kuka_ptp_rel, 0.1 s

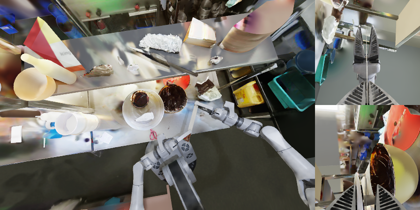R joints -104 -60 26 -94 134 -38 23, 442 -363 201, 82 52 -24, -21 -13 -97, 33. L joints 50 20 33 -85 -108 57 -14, 314 -220 211, 9 -99 11, 21 12 97, 3. Camera 483 -86 920, 12 -6 -99, -50 -87 -1

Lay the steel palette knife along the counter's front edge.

R: PTP_REL {A1 -2.30, A2 0.69, A3 2.53, A4 0.18, A5 -0.65, A6 -1.46, A7 0.99}
R: GRIP(35.4)
L: GRIP(0.0)
